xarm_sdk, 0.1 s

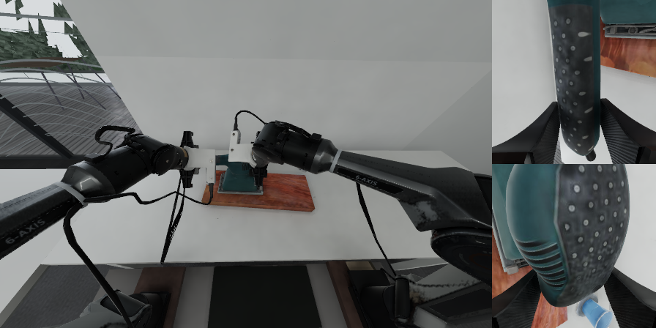R 364 3 179, 55 2 -83, 83 -6 55, 62. L 364 214 188, 66 -4 -75, -75 -1 -66, 37. Camera 32 55 526, 68 -3 -73, -2 -100 2
right.set_servo_cartesian([363.7, 3.5, 179.4, 146.4, -2.7, 87.9])
right.set_gripper_position(571)
left.set_servo_cartesian([364.2, 213.6, 187.6, -138.7, -2.2, -90.9])
left.set_gripper_position(341)

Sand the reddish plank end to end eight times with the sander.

right.set_servo_cartesian([353.4, -30.1, 178.9, 147.3, -2.8, 87.9])
right.set_gripper_position(224)
left.set_servo_cartesian([362.8, 191.5, 188.8, -139.3, 0.2, -90.0])
left.set_gripper_position(0)
